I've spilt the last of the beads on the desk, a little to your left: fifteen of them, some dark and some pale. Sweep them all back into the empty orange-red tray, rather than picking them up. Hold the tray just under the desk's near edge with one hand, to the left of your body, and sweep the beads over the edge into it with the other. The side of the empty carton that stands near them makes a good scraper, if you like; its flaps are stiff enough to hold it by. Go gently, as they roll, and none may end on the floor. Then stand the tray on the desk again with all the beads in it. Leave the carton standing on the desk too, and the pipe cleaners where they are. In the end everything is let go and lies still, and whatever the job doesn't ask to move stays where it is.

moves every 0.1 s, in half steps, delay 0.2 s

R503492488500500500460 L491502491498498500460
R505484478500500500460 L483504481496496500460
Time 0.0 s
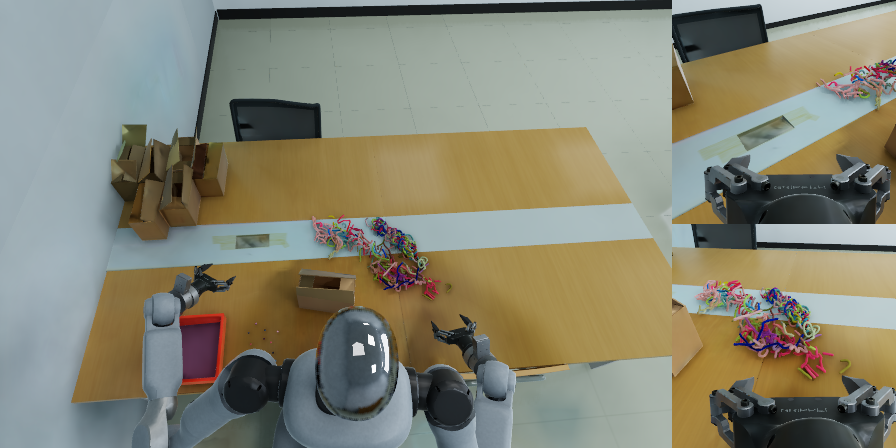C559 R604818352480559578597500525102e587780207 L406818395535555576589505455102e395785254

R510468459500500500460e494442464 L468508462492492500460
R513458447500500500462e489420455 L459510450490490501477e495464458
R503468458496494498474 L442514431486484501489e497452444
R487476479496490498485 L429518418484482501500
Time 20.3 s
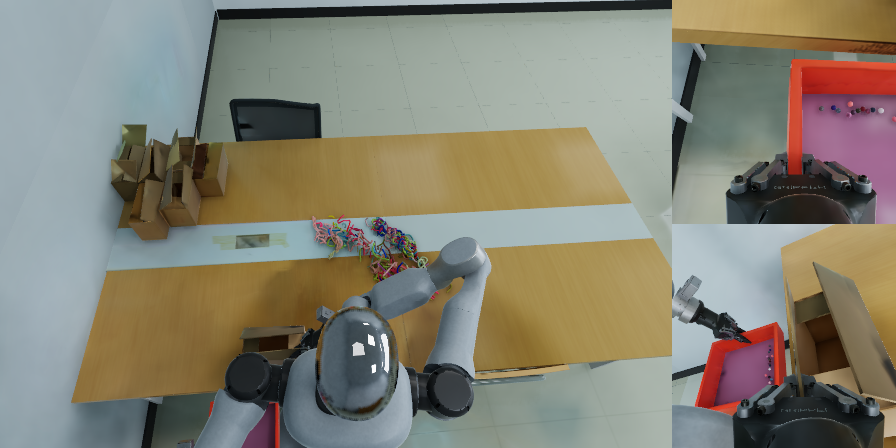C559 R468823322428564472496536593007e597731359 L402876263497589546599498511014e425725204

R561498578500508500494 L402406508e522466499
R561498578500508500494 L406422538e519500491
R561498578500510502494 L404434564
R563498580500510502494 L418460599
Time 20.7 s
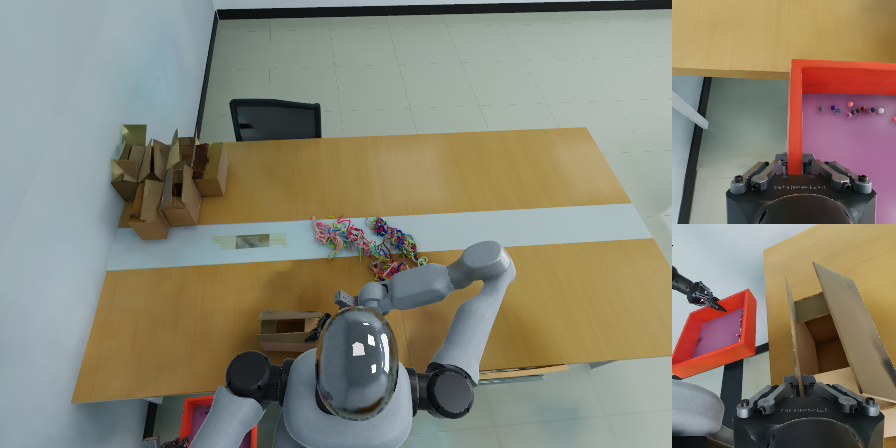C559 R482824337427564475501537593007e611725352 L383855265498589545599497510014e424714207

R563498578500508500494 L430482608e460564508
R563498580500508500494 L441496618e464592506
R563498580500510500494 L442494628
R561500578500510500494 L442496626
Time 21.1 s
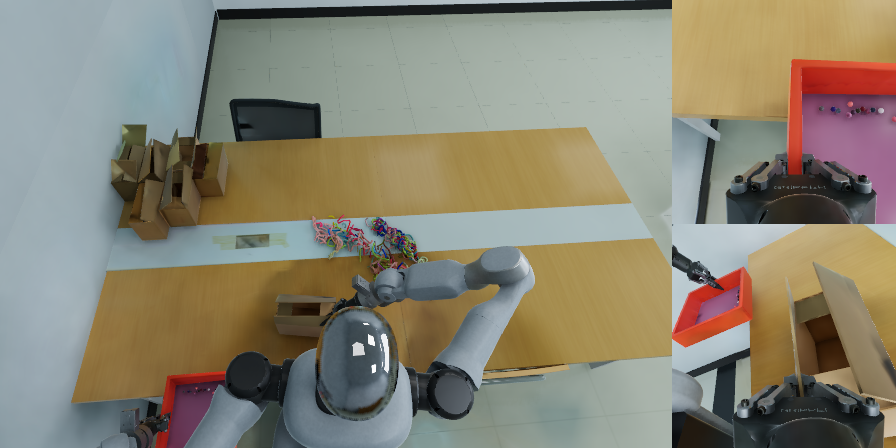C559 R493824349426563478505538592007e619722347 L369849280498590544599498510014e419719208

R557498573500508502494 L441498620e431564546
R548504561502506502494 L441498618e431560554
R539512552502506500494 L441496620
R520514531 L444498608
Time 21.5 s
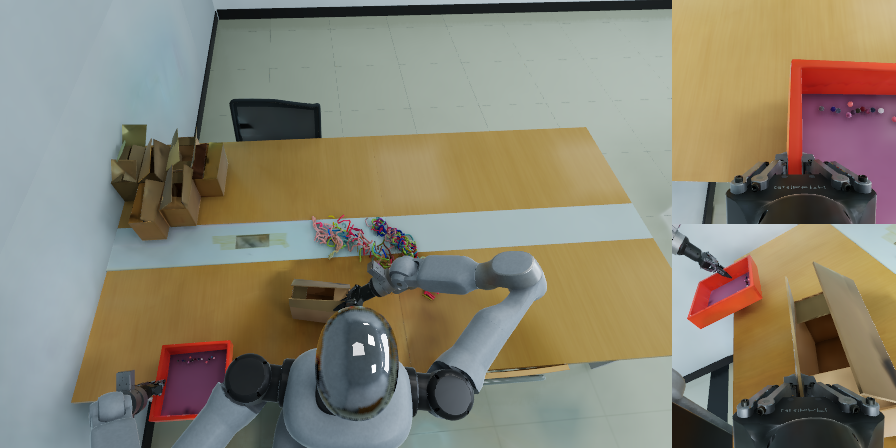C559 R505824362424563481509539591007e625721342 L359849305497589545599498510014e405733215

R507516516 L450502593
R500508504e504514500 L458522567e444500568
Re506510498 L469542550e448492565
L481556513
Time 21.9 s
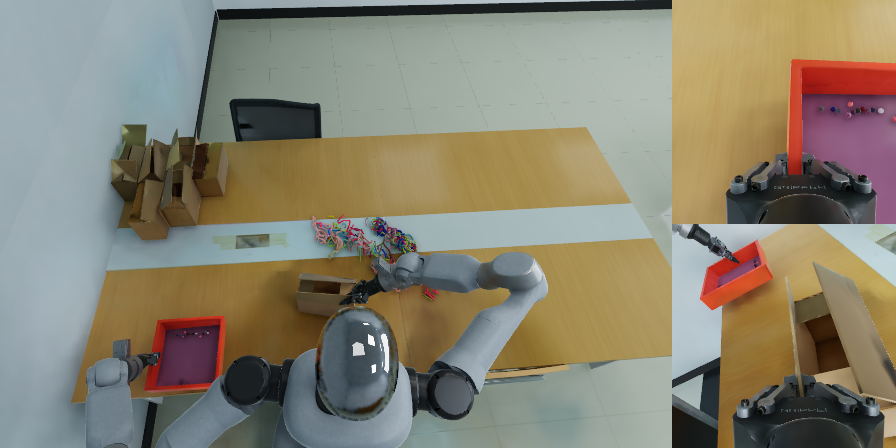C559 R511827369424563483512539591007e626722341 L350849328497589546599498510014e392742228

L486554497
L494540494
L492524500e483484523
L494510500e485478519
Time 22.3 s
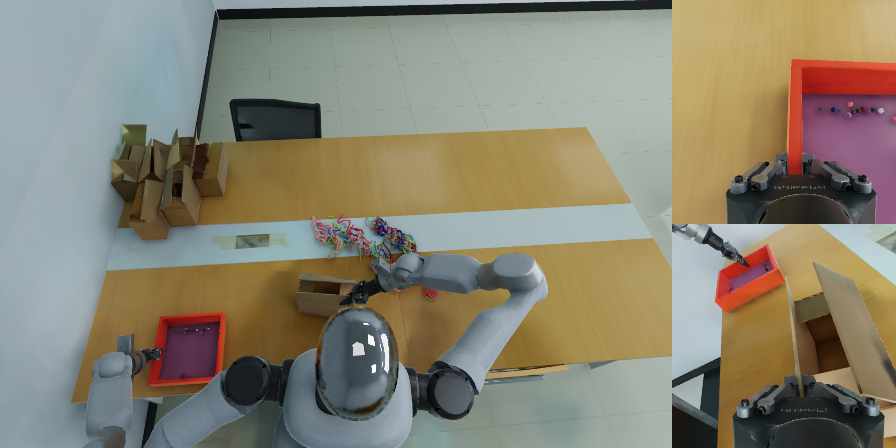C559 R511827369424563483512539591007e626723341 L347859334497589545599498510014e385742238

L494504494
L494502492
L494500494
L494500494
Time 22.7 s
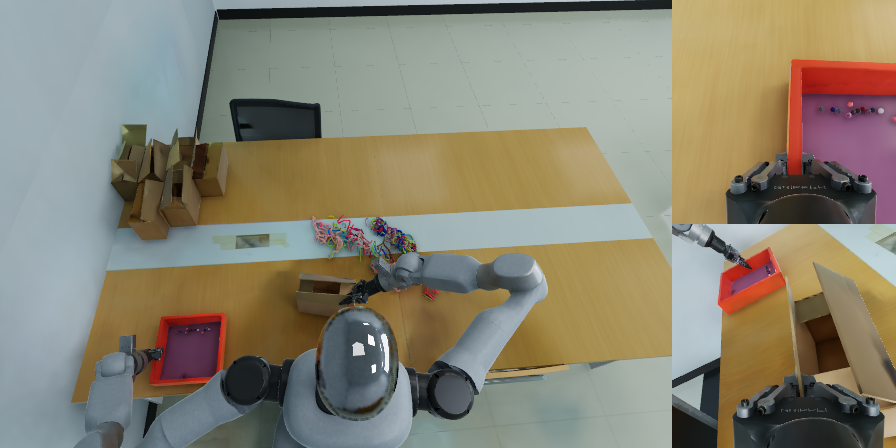C559 R511827369424563483512539591007e626723341 L347861335497589546599498510014e383741241

L496500496
hold
hold
R500500500500500500531 L498500498500498500537
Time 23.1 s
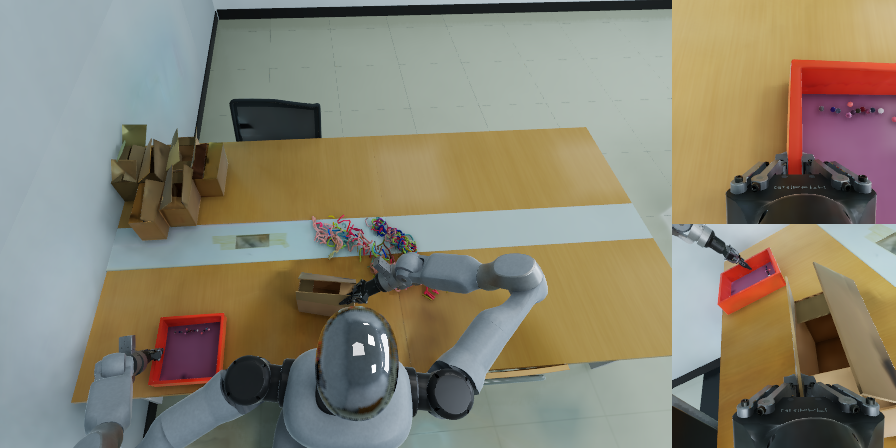C559 R511827369424563483512539591007e626723341 L347862334497589546599498510014e383740241

R500500500500500500531 L498500498500498500537
R500502500500500500526 L498500500500498500531
R502502498500500500509 L500500500500500500512
hold
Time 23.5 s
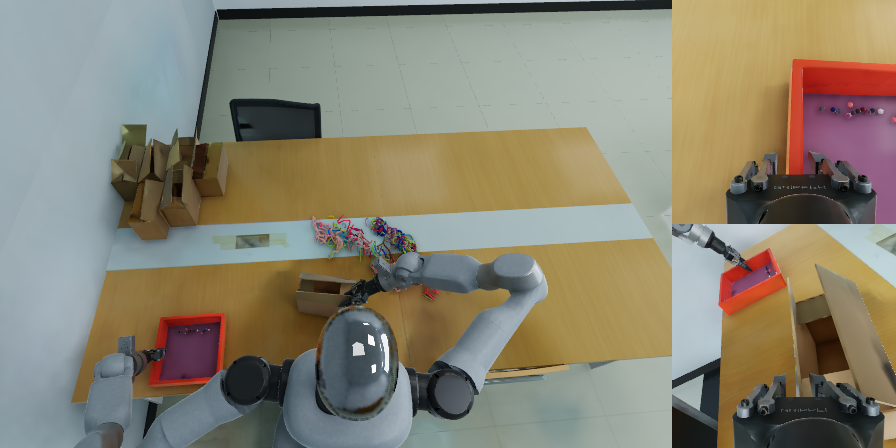C559 R511827369424563483512539591032e626723341 L347862334497589546599498511043e383740240

hold
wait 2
R508494500 L500488496
R516488503 L499476490
R533472508 L501452476
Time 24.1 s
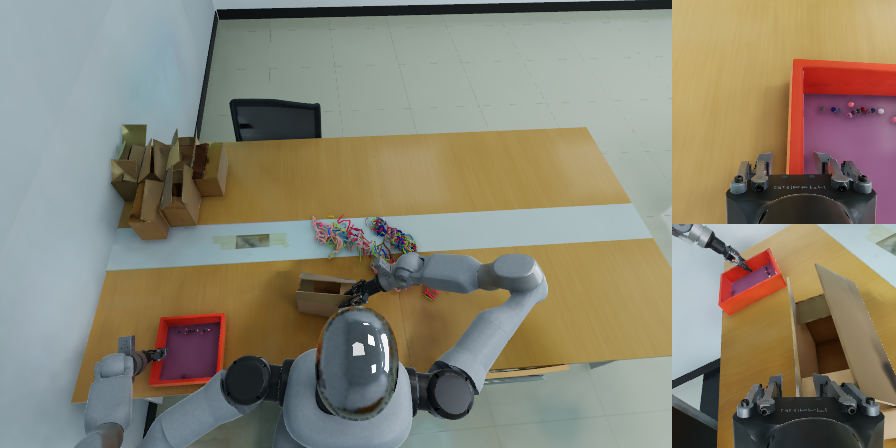C559 R511827369424563483512539591036e627723340 L346861334496589546599498511049e383740240

R547460509 L504432466
R561448514 L502422464
R569442516 L504422466
R565444518 L503442476
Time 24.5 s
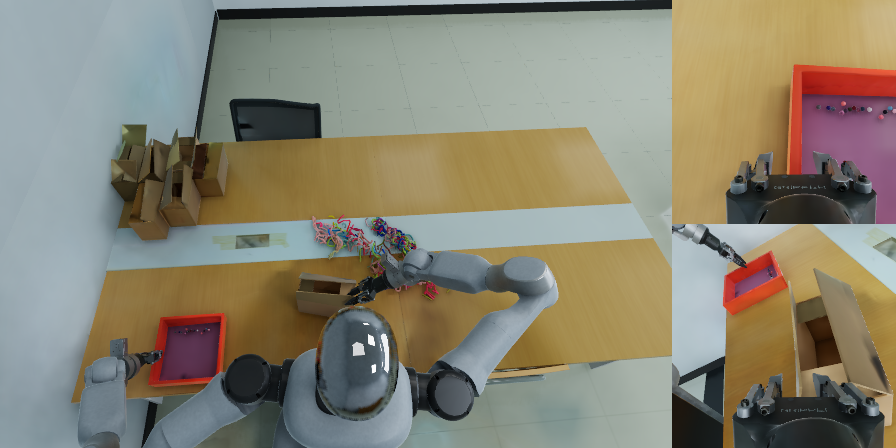C559 R516822370424562483511539591036e630720337 L346852330496589546599498512049e386735235

R557452517 L503462484
R541466514 L506484492e513508485
R529478510 L502496494e509516487
R514490505 L504500504
